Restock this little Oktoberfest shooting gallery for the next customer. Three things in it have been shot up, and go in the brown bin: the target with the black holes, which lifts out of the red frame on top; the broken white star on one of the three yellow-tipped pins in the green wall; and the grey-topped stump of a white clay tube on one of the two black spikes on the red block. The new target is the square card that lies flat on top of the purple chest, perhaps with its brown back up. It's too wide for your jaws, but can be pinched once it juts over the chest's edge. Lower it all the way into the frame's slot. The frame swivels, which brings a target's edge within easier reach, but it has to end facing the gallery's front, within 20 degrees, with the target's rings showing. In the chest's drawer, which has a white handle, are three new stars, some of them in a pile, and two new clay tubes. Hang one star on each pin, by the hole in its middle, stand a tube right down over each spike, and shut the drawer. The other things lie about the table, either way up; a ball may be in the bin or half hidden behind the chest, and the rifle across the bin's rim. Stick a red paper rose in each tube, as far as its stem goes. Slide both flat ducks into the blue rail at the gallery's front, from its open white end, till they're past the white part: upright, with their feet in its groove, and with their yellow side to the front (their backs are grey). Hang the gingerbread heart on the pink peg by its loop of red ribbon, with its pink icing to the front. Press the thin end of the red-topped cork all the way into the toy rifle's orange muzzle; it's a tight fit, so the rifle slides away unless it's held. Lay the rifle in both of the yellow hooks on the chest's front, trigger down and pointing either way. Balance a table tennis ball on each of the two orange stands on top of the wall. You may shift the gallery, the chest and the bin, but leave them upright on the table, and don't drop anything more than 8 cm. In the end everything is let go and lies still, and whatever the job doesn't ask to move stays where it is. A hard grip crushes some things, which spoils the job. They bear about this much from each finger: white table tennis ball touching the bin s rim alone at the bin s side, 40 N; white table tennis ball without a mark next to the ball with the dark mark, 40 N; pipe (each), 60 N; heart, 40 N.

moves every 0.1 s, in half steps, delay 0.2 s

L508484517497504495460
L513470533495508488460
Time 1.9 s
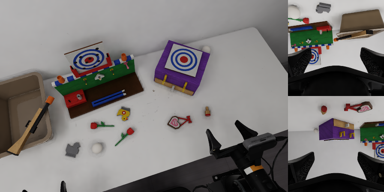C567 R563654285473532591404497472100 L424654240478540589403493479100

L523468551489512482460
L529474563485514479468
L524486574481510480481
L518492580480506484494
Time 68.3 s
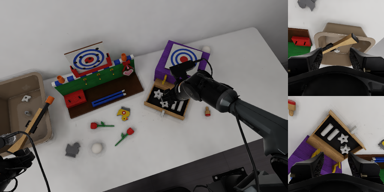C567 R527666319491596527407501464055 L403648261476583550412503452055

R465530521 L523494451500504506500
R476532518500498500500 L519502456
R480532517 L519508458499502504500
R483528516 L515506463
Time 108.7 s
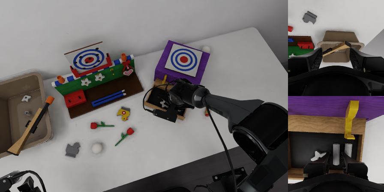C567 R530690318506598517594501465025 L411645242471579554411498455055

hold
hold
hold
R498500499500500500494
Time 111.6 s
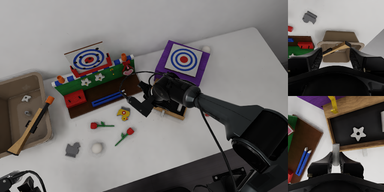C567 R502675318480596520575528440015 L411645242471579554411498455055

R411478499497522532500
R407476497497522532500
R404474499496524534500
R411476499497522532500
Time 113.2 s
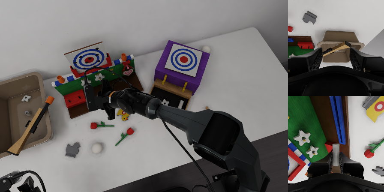C567 R453670317440573531514548414015 L411645242471579554411498455055

R410464502488526549500
R413464504487526550500
R419462505489524551500
R427462508489522551500
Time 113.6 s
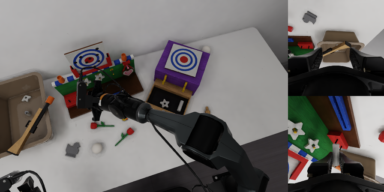C567 R440669317430562536492543410015 L411645242471579554411498455055

R433460507487522552500
R439460507484520554500
R444460506484518554500
R450460506487516552500
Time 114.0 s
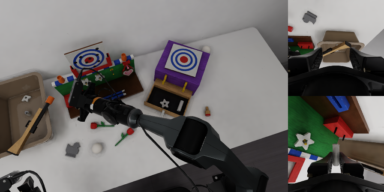C567 R429668319422546542470532410015 L411645242471579554411498455055

R454462507487516552500
R462470508487516552500
R469478507485514550500
R479480506491510539500
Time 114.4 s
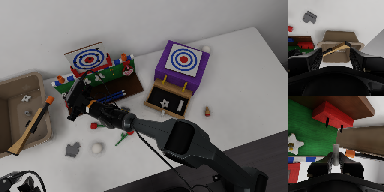C567 R423667320417532546457517411015 L411645242471579554411498455055

R487484502495506524500
R492482500500502515500
R492484500501502511500
R492486500502502509500
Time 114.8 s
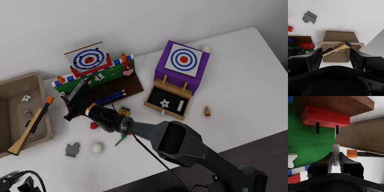C567 R420670321416520550449502414015 L411645242471579554411498455055

R492490498502500507500
R492490498502500507500
R492482498504500507500
R492476498504500507500
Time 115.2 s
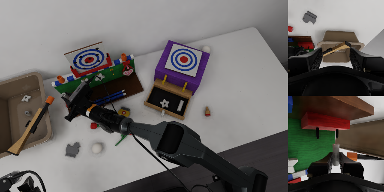C567 R420672321416520551448501414015 L411645242471579554411498455055

R492472498504500507500
R492470498504500507500
R492470498504500507500
R492470498504500507500
R492474498504500507500
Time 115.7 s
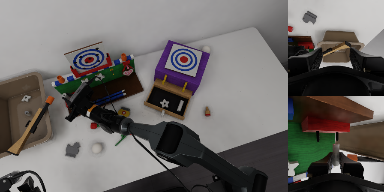C567 R420673321416520551448500414015 L411645242471579554411498455055

R495482496
R498488499
R500496500
hold
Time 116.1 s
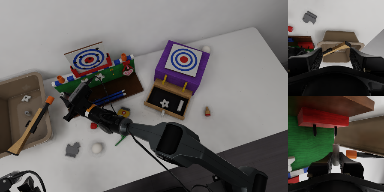C567 R418670321415516551448500414015 L411645242471579554411498455055

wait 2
R501504502
R501510502
R501512502498500499500
R501518502
R501526502
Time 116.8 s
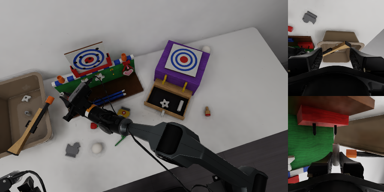C567 R418670321415515551448500414015 L411645242471579554411498455055

R501526502
R501522502
R501516502
R501512502
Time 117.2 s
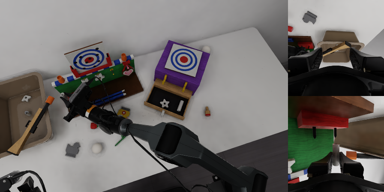C567 R418671321416516551448499414015 L411645242471579554411498455055

R501510502
R501512502
R503510503
R503506503
R501504502
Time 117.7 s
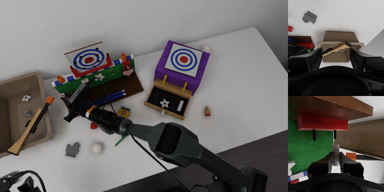C567 R418672321415516551448500414015 L411645242471579554411498455055

hold
R502504501
R502506501
R502506501500502500500
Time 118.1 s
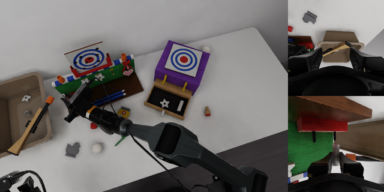C567 R418673321415516551449500414015 L411645242471579554411498455055

R502508501
R504510501502502501500
R504510501
R503510503
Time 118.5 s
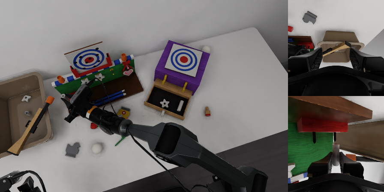C567 R418673321415516551449500414015 L411645242471579554411498455055

R506514502
R504518501
R504522501
R504522501
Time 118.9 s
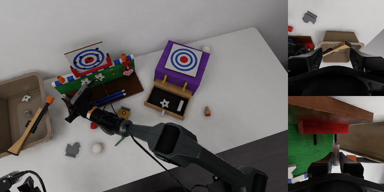C567 R419674321415514551448500414015 L411645242471579554411498455055

R502524501
R502520501
R500520500
R502518501
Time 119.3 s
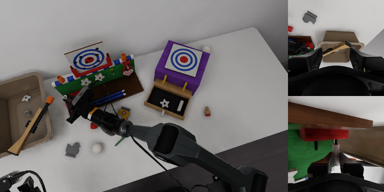C567 R419676321416515552448500415015 L411645242471579554411498455055

R500514500
R500510500
R500510500
R500508500
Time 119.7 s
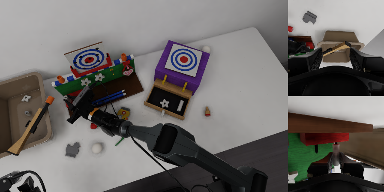C567 R419678321416514552448500415015 L411645242471579554411498455055

R501506498
R501506498
R500506500
R502506501
R502504501
hold
R501504498
R501504498
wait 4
R500504500500500500516
R500502500500500500516
R500502500500500500510
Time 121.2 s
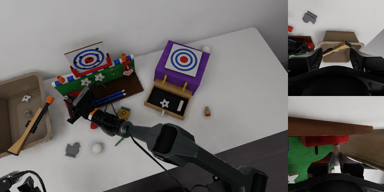C567 R419678321416514552448500415018 L411645242471579554411498455055

hold
R500494500
R500494500
R499496502
R499494502
R499494502
R500494500
R500494500
hold
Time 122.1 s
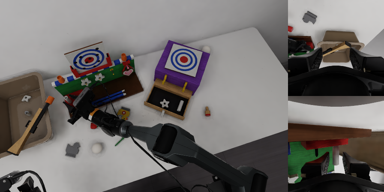C567 R419679321416516552448500415030 L411645242471579554411498455055

hold
hold
R523496486
R544494471
R567490472494502498500
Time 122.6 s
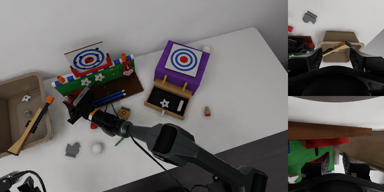C567 R419679321416515552448500415030 L411645242471579554411498455055

R574480476488502497500
R556476485488500499500
R553480503479502494500
R563490521470506487500
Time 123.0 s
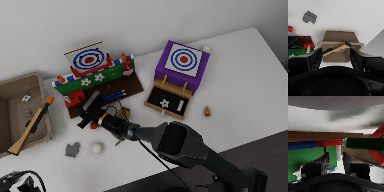C567 R429681317417520552446499416030 L411645242471579554411498455055

R574498530462510480500
R578502533458514479500
R581504530456516479500
R582504526457518477500
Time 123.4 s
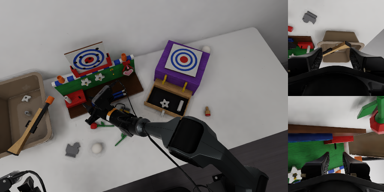C567 R439679318420532551443489418030 L411645242471579554411498455055

R586504519457518477500
R589502516459520477500
R594500513459522477500
R595500509461522478500
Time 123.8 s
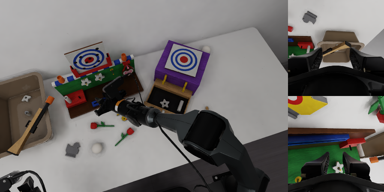C567 R454679324432555548432477430030 L411645242471579554411498455055

R568500503471516485500
R567500499474516484500
R576498497470518481500
R564498496476514482500
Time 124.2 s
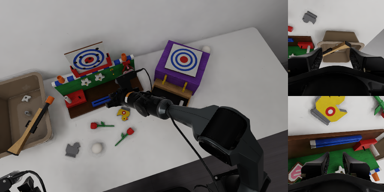C567 R467679326442569544423472443030 L411645242471579554411498455055

R574496497476516482500
R579494492474518482500
R571494492476516482500
R576496489477518481500
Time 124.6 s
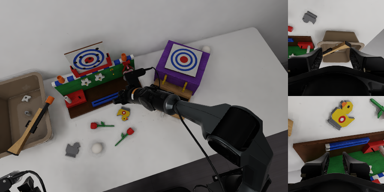C567 R478679325453580538415472455030 L411645242471579554411498455055

R583496487475518478500
R579494488478516481500
R583494487479518479500
R588496484478518477500
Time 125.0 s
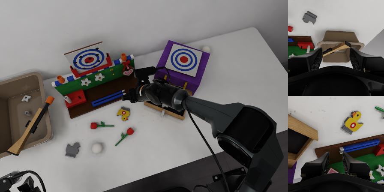C567 R490678324465588531409475468030 L411645242471579554411498455055

R584496485480518477500
R588498484480518475500
R584498483482516476500
R580498484484516476500
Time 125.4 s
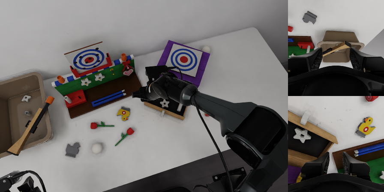C567 R502677323478594524404482480030 L411645242471579554411498455055

R565498486487512481500
R551506488490510485500
R542512492493508488500
R538516492493506488500
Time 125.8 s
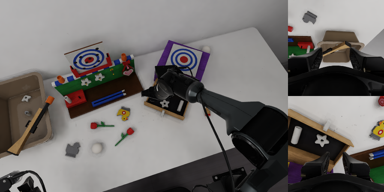C567 R513677321489598518401491489030 L411645242471579554411498455055

R533514493493506489500
R529514494495504490500
R528516491495504490500
R528520491493504489500
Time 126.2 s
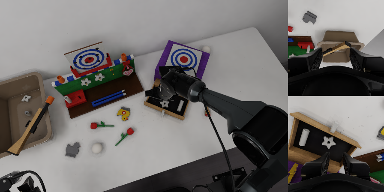C567 R517678321493598517400495492030 L411645242471579554411498455055

R527520493493504489500
R527518493492504491500
R521516492494502492500
R517512492493502494500
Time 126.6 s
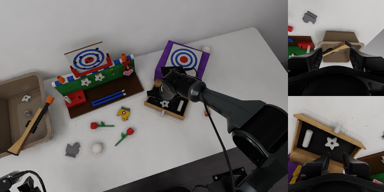C567 R519679322496598517400497494030 L411645242471579554411498455055

R513510491493500494500
R513510491495500494500
R511508491495500494500
R511508493495500494500
R511508493495500494500
R507506496
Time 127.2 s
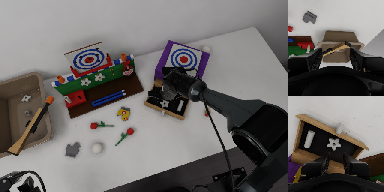C567 R520680321497599516400498495030 L411645242471579554411498455055

R504502499
hold
hold
R500500500500500500524
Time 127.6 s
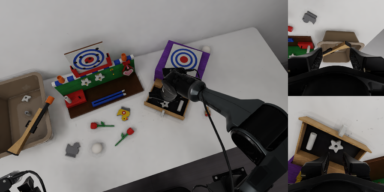C567 R521681321499599514400500495030 L411645242471579554411498455055

R500500500500500500524
R500500500500500500512
hold
hold
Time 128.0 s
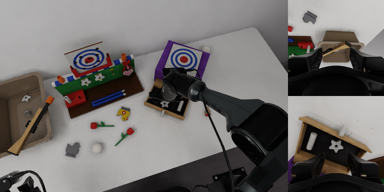C567 R521681321499599514400500495054 L411645242471579554411498455055

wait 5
R499516504
R496530505
R496532505
R496530507
R496526507
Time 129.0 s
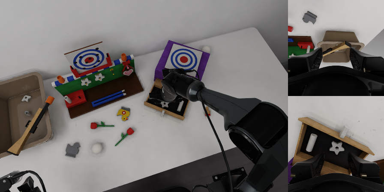C567 R522684320500599513400501495054 L411645242471579554411498455055

R496522507
R496520507
R496518505
R496518505
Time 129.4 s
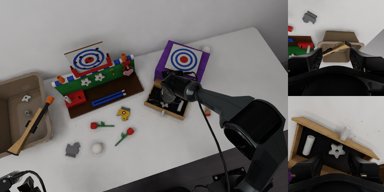C567 R521688321500599513400501495054 L411645242471579554411498455055

R496520505
R496514505
R497508503
R497502503
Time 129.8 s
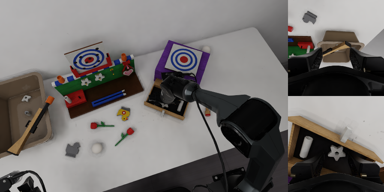C567 R521691321500599513400501494054 L411645242471579554411498455055

R497502503
R497502503
R497502503
hold
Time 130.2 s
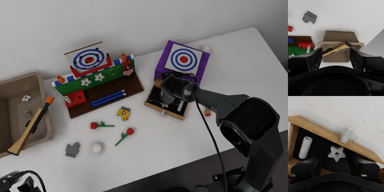C567 R521691322500599513400501495054 L411645242471579554411498455055

hold
R500500500501500502495
R500500500502500501495
R500498500502500501490
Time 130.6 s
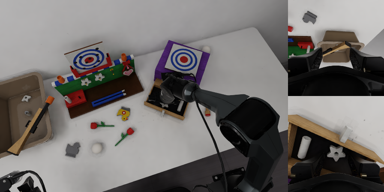C567 R521692322500599514400500495053 L411645242471579554411498455055

R498498499500500500490
R498498499500500500490
R498498499500500500490
R499498498500500500490
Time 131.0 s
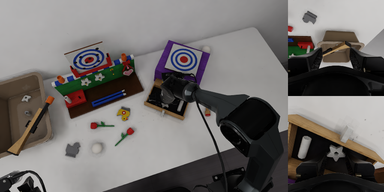C567 R521692322500599514400500495041 L411645242471579554411498455055

R498498499500500500495
R498498499500500500495
R500500500500500500495
R500500500500500500505
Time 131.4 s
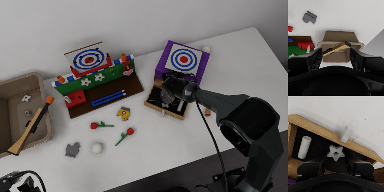C567 R521692322500599514400500495040 L411645242471579554411498455055

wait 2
R501474498
R501450496
R496422501503500505500
R486404504503500511500
R461422513512496524500
R442446518516492536500
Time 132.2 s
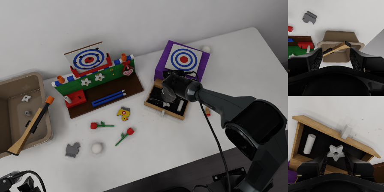C567 R522685322500599515400500495040 L411645242471579554411498455055

R428468525523492540500
R421476527527490541500
R421478529532492541500
R421474529534490539500
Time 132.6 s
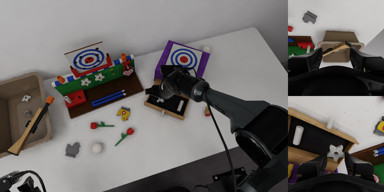C567 R514678324483596522402484492040 L411645242471579554411498455055

R418470530537492536500
R418466532540494535500
R418464530543496531500
R423466529543496530500
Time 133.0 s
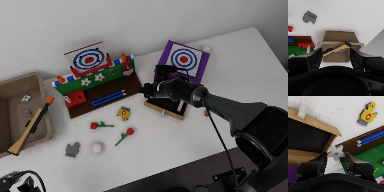C567 R502676329463585537407467484040 L411645242471579554411498455055

R426472526542500527500
R429472523545500524500
R436470521546506520500
R440470520547510518500
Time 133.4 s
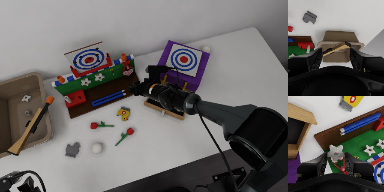C567 R489671333450568554414457473040 L411645242471579554411498455055

R447468516547512516500
R452468513545514516500
R458468508546518514500
R463466506544522513500
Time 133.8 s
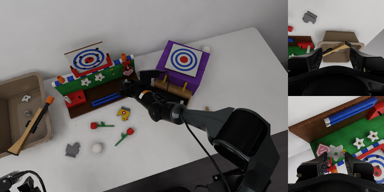C567 R479668335446547570417456466040 L411645242471579554411498455055

R472466502544526513500
R479466500542530513500
R488474505538534511500
R495482509535534508500
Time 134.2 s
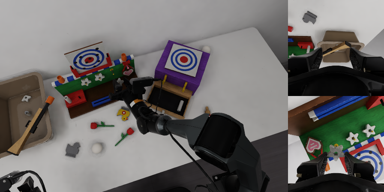C567 R473665335452526584416458465040 L411645242471579554411498455055

R497490516524524505500
R499494518514514502500
R498496520506508502500
R496496520504506501500
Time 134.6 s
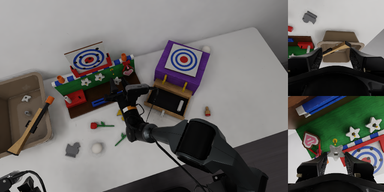C567 R471664336464510593413459471040 L411645242471579554411498455055

R498498522504504499500
R498502522
R501502519
R500498513
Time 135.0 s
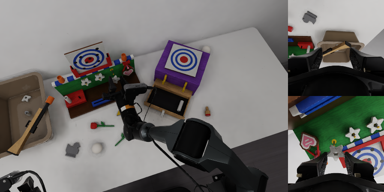C567 R470664338465509593413459472040 L411645242471579554411498455055

R500496508
R498496506
R498496506
R498496506
R498496506
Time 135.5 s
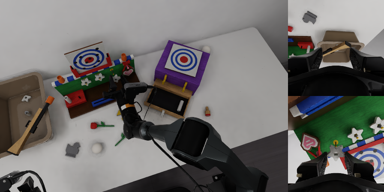C567 R470665339466509594413459472040 L411645242471579554411498455055

R501498504
hold
hold
hold
